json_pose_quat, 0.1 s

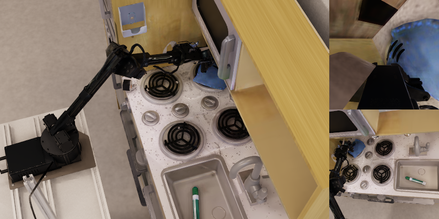R 511 191 50, 52 42 -74, -45 -60 -66, 24. Camera 66 -673 1204, 17 52 -83, 94 -33 -1
{"arm": {"position": [0.511, 0.191, 0.050], "rotation": [0.310, -0.875, 0.323, -0.185], "gripper": 0.024}}

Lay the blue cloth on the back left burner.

{"arm": {"position": [0.495, 0.182, 0.066], "rotation": [0.308, -0.878, 0.322, -0.174]}}
